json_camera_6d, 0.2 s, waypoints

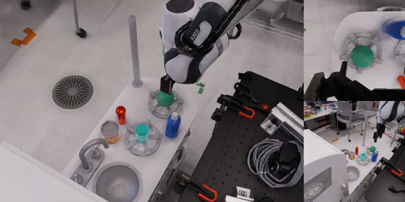R 77 -58 1072, 3 51 86, -50 75 -43, 87. Camera 1059, 0 -53 -85
{"arm": {"position": [0.077, -0.058, 1.072], "rotation": [0.863, 0.420, -0.281, -0.505, 0.747, -0.432], "gripper": 0.087}}

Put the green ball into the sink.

{"arm": {"position": [0.059, -0.053, 1.117], "rotation": [0.867, 0.422, -0.264, -0.498, 0.741, -0.450], "gripper": 0.087}}
